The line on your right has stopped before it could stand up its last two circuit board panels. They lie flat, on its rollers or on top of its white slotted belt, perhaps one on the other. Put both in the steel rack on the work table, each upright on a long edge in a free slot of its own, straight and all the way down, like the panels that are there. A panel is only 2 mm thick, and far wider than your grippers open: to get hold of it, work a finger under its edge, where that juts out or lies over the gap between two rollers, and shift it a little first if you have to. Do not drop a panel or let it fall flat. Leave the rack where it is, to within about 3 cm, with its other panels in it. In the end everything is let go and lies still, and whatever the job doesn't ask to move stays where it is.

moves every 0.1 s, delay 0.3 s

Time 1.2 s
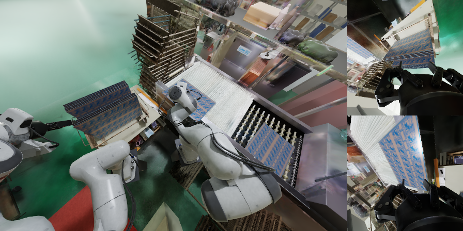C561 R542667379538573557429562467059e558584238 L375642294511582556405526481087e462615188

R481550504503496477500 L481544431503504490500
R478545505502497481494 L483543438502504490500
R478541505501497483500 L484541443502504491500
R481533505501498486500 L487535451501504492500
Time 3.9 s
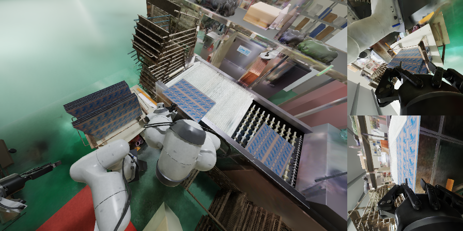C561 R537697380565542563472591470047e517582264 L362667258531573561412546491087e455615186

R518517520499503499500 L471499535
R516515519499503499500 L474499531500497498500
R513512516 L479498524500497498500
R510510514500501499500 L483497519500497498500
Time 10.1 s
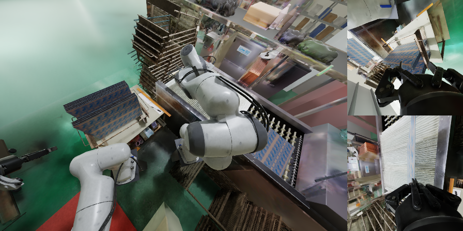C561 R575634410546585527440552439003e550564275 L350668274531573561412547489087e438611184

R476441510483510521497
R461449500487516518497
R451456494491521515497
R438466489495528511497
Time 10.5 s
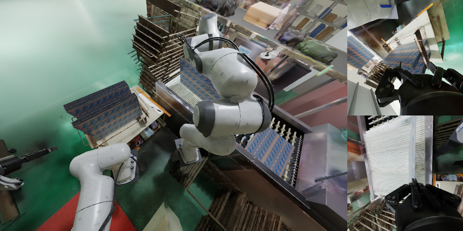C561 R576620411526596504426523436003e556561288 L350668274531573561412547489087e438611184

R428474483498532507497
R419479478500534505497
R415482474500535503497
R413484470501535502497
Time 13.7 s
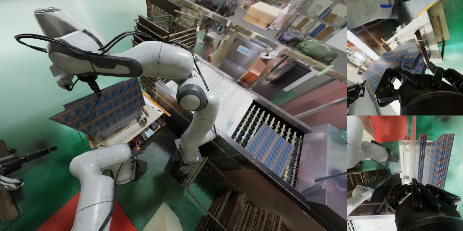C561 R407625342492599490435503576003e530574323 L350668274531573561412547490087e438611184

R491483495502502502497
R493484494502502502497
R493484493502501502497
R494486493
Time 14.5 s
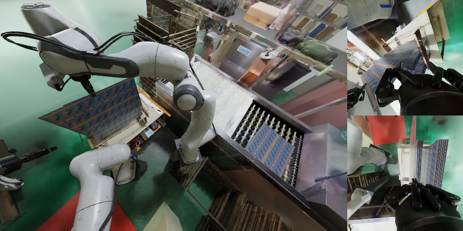C561 R404621340489599491436500577003e527576323 L350668274531573561412547490087e438611184

R501501502
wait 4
R498503501499501500497
R496507503497502500497
R495509503497502500497
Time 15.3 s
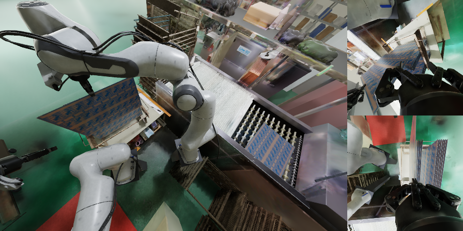C561 R404621340490599491436500577003e527576324 L350668274531573561412547490087e438611184

R495511503497502500497
R495510501
R495510499
R495509498
R496509498
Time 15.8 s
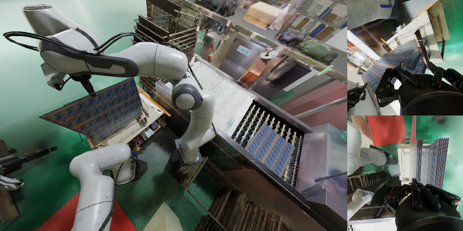C561 R403624342491599489437503578003e526577325 L350668274531573561412547490087e438611184

R496509498
R496509498
R496508498
R496506498
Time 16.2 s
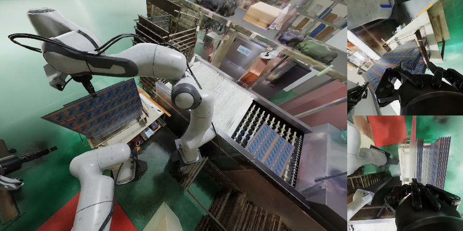C561 R403626342491599488437504578003e526577326 L350668274531573561412547490087e438611184

R497505498
R497504499
R498503499
R500502499
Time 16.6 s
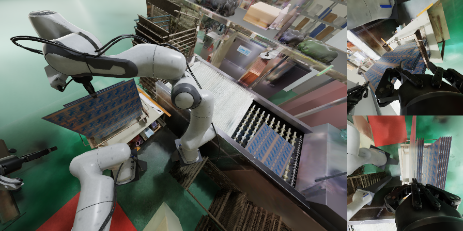C561 R403627342491599488437504578003e526578326 L350668274531573561412547490087e438611184

R502500499
R503498498
R503497498
R502497498
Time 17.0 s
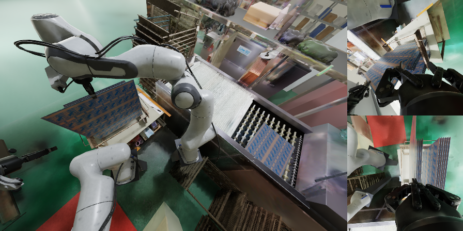C561 R402629342490599488437503578003e526577326 L350668274531573561412547490087e438611184

R501498498
hold
hold
hold
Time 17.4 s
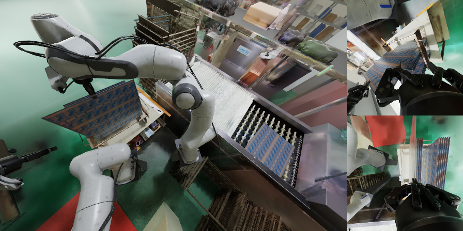C561 R402628341490599489438502578003e527577325 L350668274531573561412547490087e438611184

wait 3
R499505500
R499510500
R499513500
R499513500
R500509500
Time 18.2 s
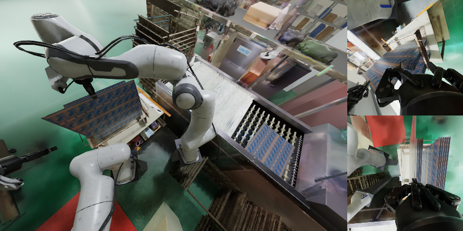C561 R402629341490599489438502578003e527576325 L350668274531573561412547490087e438611184

R500505500
hold
hold
hold
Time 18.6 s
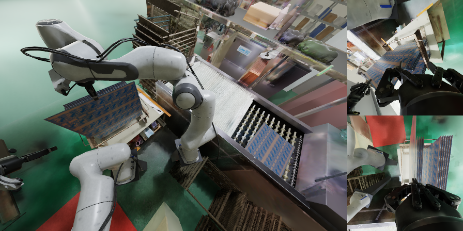C561 R402632341490599489438503578003e527576325 L350668274531573561412547490087e438611184

hold
R500507500
R500514500
R500523500
R501529500
R501537500
R501542500
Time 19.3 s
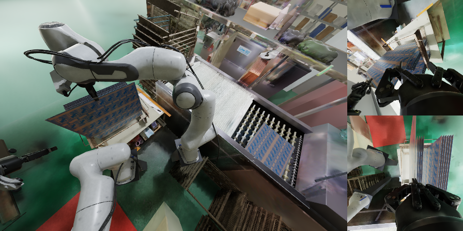C561 R402636341489599488438503578003e528576326 L350668274531573561412547490087e438611184

R501546500
R501549500
R500551500
R499552500
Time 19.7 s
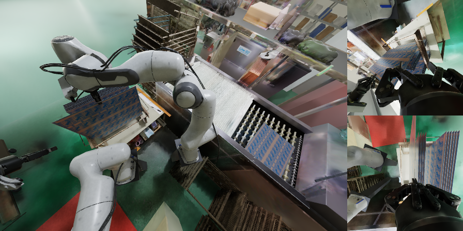C561 R402648341489599488438503579003e528577327 L350668274531573561412547490087e438611184

R498551500
R497550500e489509506
R496544500e489509505
R496539499
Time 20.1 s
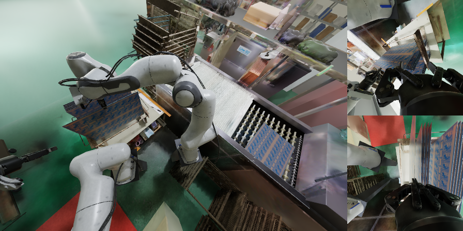C561 R403661341489599487439503579003e528578328 L350668274531573561412547490087e438611184

R495530497501497499497
R495525496501497499497
R495521496502497499497
R495520497502497500497
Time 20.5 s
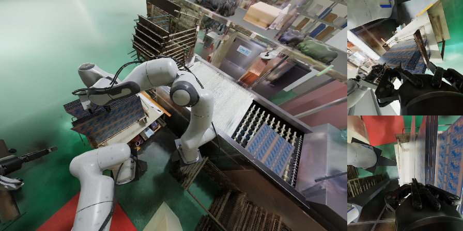C561 R403673342489599487439504579003e526579330 L350668274531573561412547490087e438611184

R495520497502497500497
R495520497
R495520496
R495519496
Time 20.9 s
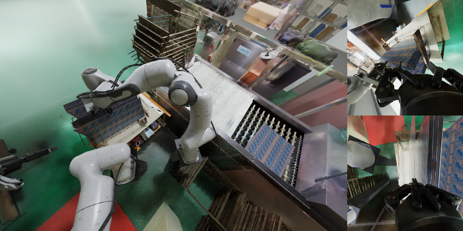C561 R403678342489599487439504579003e525581331 L350668274531573561412547490087e438611184

R495515496
R495510497
R495507497
R494505496
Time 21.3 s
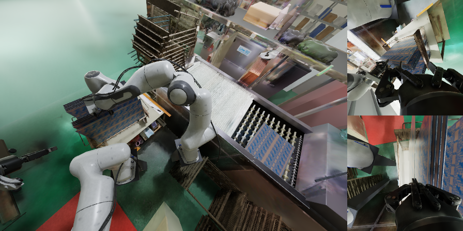C561 R403682342489599487439504579003e525582332 L350668274531573561412547490087e438611184

R495505496
R495505496
R495504497
R495503498
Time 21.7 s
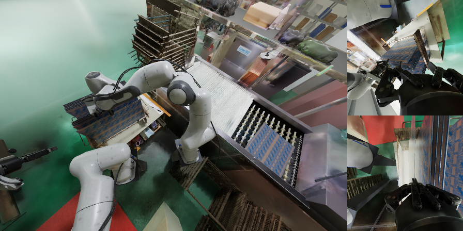C561 R403683342489599487438503579003e524582332 L350668274531573561412547490087e438611184

R496502500
R497502500
R498502500
R499502499
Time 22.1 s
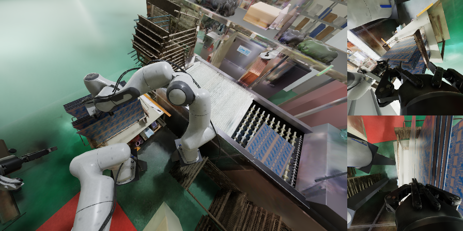C561 R403683341489599489437502578003e523582332 L350668274531573561412547490087e438611184

R500501498
R500501498
R501501497
R501501497
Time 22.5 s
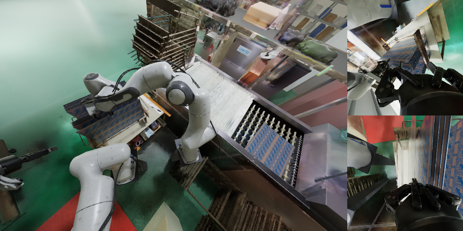C561 R402683341489599489437502578003e523583333 L350668274531573561412547490087e438611184

R502501498
R502501498
R502501498
R502501498
R502501498499500499540
R502501498499500499540
R502501499499501499540
R502500502500501500531
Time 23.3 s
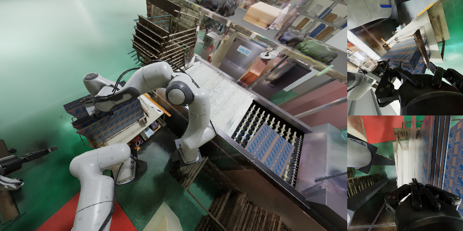C561 R402684341489599489437502578011e523583333 L350668274531573561412547490087e438611184

R502498504500501500521
R502498504500500500512
R502498504
R502499503
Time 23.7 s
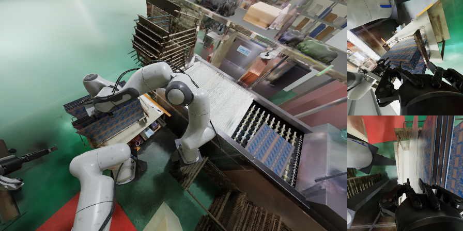C561 R402684340490599488437503578044e522584333 L350668274531573561412547490087e438611184

R502499502
hold
hold
hold
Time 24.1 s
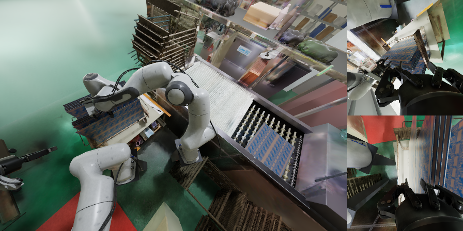C561 R402684341490599488438503578047e523584333 L350668274531573561412547490087e438611184

hold
hold
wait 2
R501487499
R501475499
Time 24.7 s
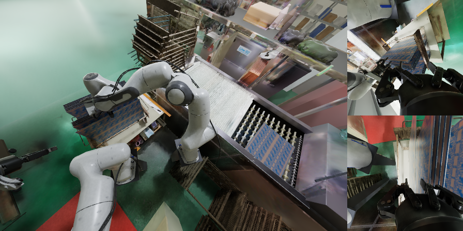C561 R402684341490599488437503578047e523583333 L350668274531573561412547490087e438611184

R501457500
R501444501
R506438505
R511436508
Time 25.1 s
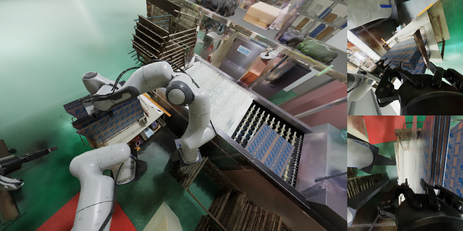C561 R402677340490599487437504578047e524581331 L350668274531573561412547490087e438611184

R526448517
R538459525e530473475
R554475535e536471469
R566486542
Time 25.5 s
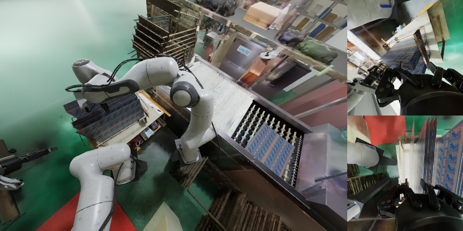C561 R404661341490599487437504577047e529577328 L350668274531573561412547490087e438611184

R581493549504501498500
R591495553504502497500
R599494556505502497500
R604493558505502497500
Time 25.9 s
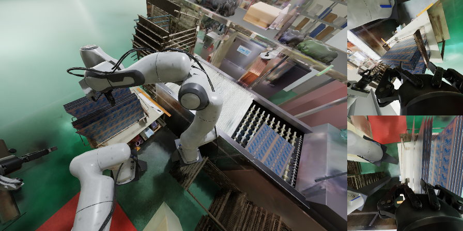C561 R418653352489598484436505577047e538570321 L350668274531573561412547490087e438611184

R606492558506501498500
R606491557505501498500
R605491555505501498500
R603490554504501498500
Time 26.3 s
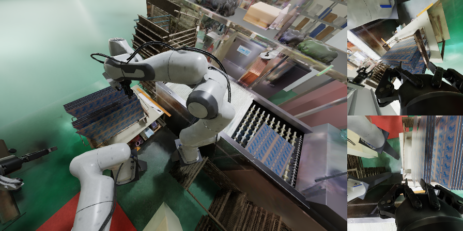C561 R446651370491598485436506577047e546564309 L350668274531573561412547490087e438611184

R601491553503501498500
R600492552503501498500
R600494550
R602496548502500497500
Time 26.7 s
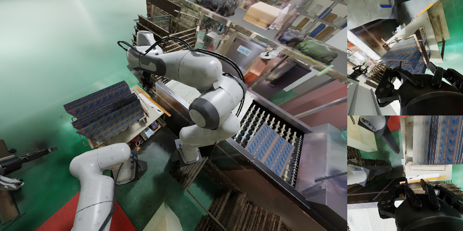C561 R477647388492599488437504577047e551562300 L350668274531573561412547490087e438611184

R605498546502500496500
R606499544502499496500
R606501542501499496505
R606502541501499496505
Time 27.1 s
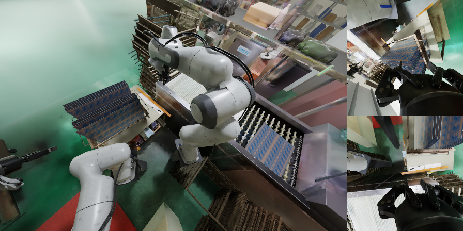C561 R506645404491599489437503578047e554561300 L350668274531573561412547490087e438611184

R606503540500499496508
R607505539500499496505
R608507537499499496509
R609508536499499496505
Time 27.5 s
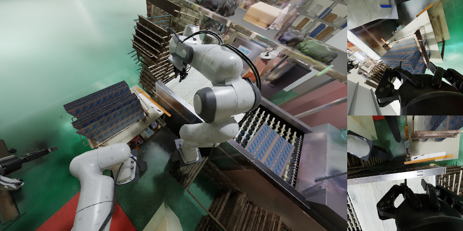C561 R543644416493599491437503578054e559562304 L350668274531573561412547490087e438611184

R610510533499499496509
R611511531499499496505
R612513528499499496510
R613514526499499496506
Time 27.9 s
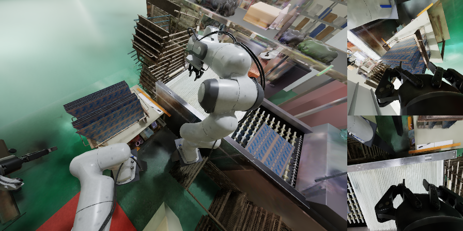C561 R571645423494599492437503578061e564563310 L350668274531573561412547490087e438611184

R614516521499499496510
R615518516499499496506
R616520508499499496510
R616521501499499496506
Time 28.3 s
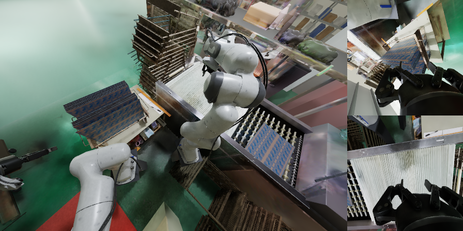C561 R608649428496600492437503578075e574566320 L350668274531573561412547490087e438611184

R614523490499499495509e532521529
R613524482500499495505e531521524
R608525472500499495500
R602526465501499495500
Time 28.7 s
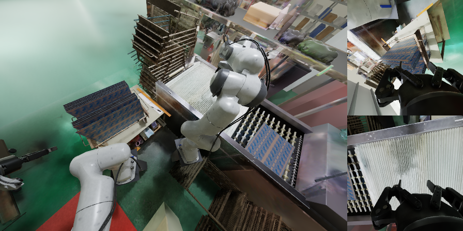C561 R637653425496600492437504578084e582570326 L350668274531573561412547490087e438611184

R595527456501499496500
R592528448501499496500
R586529439501499496500
R581530433501499496500
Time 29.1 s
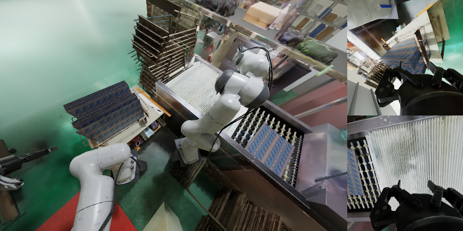C561 R671660409499600491437506577088e591574328 L350668274531573561412547490087e438611184

R574531427501499496500
R570532423501499496500
R567532421501499496500
R566532420501499497500
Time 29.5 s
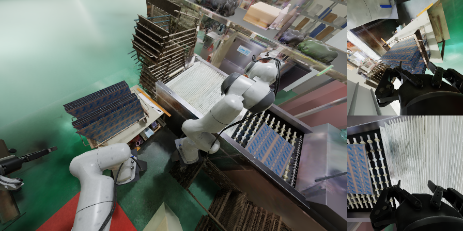C561 R692666390500600492437507577088e598575325 L350668274531573561412547490087e438611184

R567533420501499497500
R568533420501499496500
R568532424500499496500
R568530428500499496500
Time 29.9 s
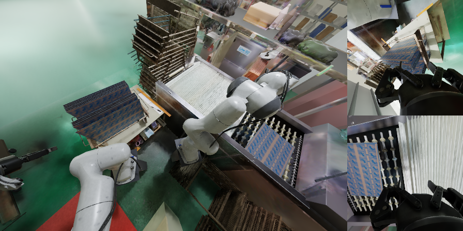C561 R711673363501600493437506578088e605578320 L350668274531573561412547490087e438611184

R565529437499499496500
R562530444499499496500
R557538453499498496500
R554545459499498496500
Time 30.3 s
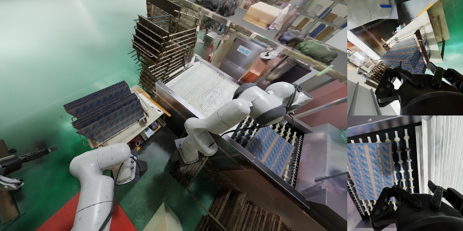C561 R729681335502600494438505578088e615583315 L350668274531573561412547490087e438611184

R549556467499498496500
R545564473498499497500
R539567480498499497500e536553503
R536568486499499497500
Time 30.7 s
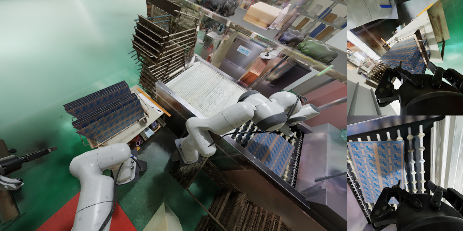C561 R739690322503600495437506578088e623591313 L350668274531573561412547490087e438611184

R532560490499499496500
R529552490498499496500
R525540492498499496500
R522530494498498497500
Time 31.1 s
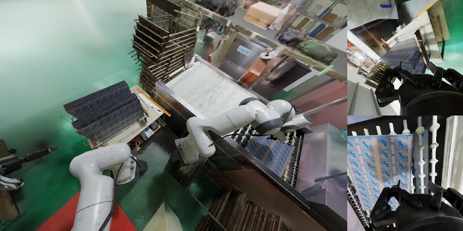C561 R746708317502600495438505578088e632602312 L350668274531573561412547490087e438611184

R519520497499498497500
R516513499499499497500
R513509500499499497500
R511507501499499497500
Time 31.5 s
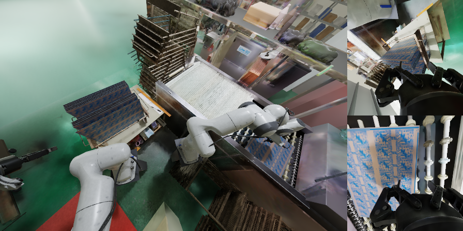C561 R750718314503600494437506578088e636610312 L350668274531573561412547490087e438611184

R510507501499499497500
R509508501
R508508500
R506506500
